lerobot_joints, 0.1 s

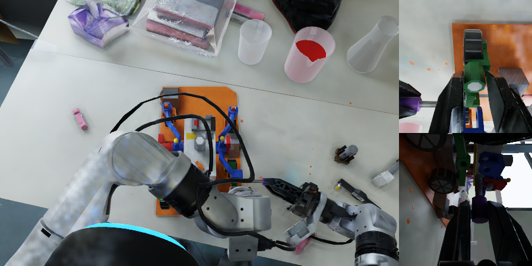R joints -27 -61 33 36 -90 -63 -72, 238 -163 80, 32 95 -2, 2 2 100, 13. L joints -113 -1 -96 -7 -8 38 -70, 191 -100 76, 24 4 -97, -15 99 1, 18. Camera 83 -44 682, 37 6 -93, 16 -99 0
{"right_j1.pos": -26.5, "right_j2.pos": -60.6, "right_j3.pos": 33.0, "right_j4.pos": 36.3, "right_j5.pos": -90.3, "right_j6.pos": -63.2, "right_j7.pos": -72.3, "right_grip.pos": 16, "left_j1.pos": -112.6, "left_j2.pos": -0.6, "left_j3.pos": -95.7, "left_j4.pos": -7.1, "left_j5.pos": -8.2, "left_j6.pos": 38.3, "left_j7.pos": -70.0, "left_grip.pos": 22}

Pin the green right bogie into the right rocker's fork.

{"right_j1.pos": -27.0, "right_j2.pos": -60.4, "right_j3.pos": 33.0, "right_j4.pos": 36.6, "right_j5.pos": -90.0, "right_j6.pos": -63.9, "right_j7.pos": -72.8, "right_grip.pos": 0, "left_j1.pos": -112.9, "left_j2.pos": -0.7, "left_j3.pos": -95.5, "left_j4.pos": -7.4, "left_j5.pos": -7.7, "left_j6.pos": 38.7, "left_j7.pos": -69.8, "left_grip.pos": 6}
